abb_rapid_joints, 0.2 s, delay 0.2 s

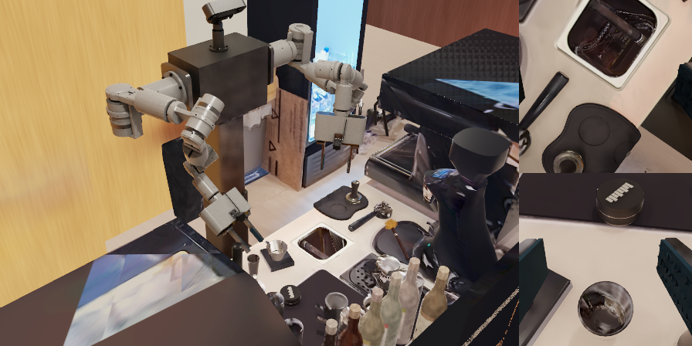R joints 0 103 -54 -115 22 87 150, 442 -235 131, 81 14 -57, 17 -99 -1, 57. L joints 5 98 -33 -72 -68 106 -17, 472 105 287, 14 -20 -97, -82 -57 0, 78. Torso joints 350. Base. Camera 1409 -1079 1282, -61 55 -56, 67 74 0
T_ROB_R: MoveAbsJ [-0.1,103.3,-53.9,-114.6,21.9,87.3,150.0], vmax, fine, tool0;
T_ROB_R: g_MoveTo 56.6;
T_ROB_L: MoveAbsJ [5.1,97.8,-33.2,-72.0,-68.1,106.5,-16.8], vmax, fine, tool0;
T_ROB_L: g_MoveTo 78.0;
Set_torso [349.6];
Set_base [0.0,0.0,0.0];

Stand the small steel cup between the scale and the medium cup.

Stop;
